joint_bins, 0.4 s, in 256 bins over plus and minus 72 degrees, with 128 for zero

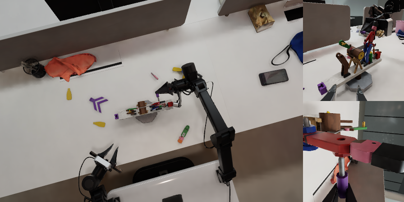R joints 8 133 125 -50 -71 -150, 493 -65 210, 2 96 -28, -2 29 96, 11. L joints 8 53 16 36 54 2, 287 204 210, 70 -71 -3, -71 -70 1, 24. Camera 277 27 1353, 16 -4 -99, -26 -97 0

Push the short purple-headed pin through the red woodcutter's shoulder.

128 129 131 122 129 124 0 128 128 128 128 128 128 73
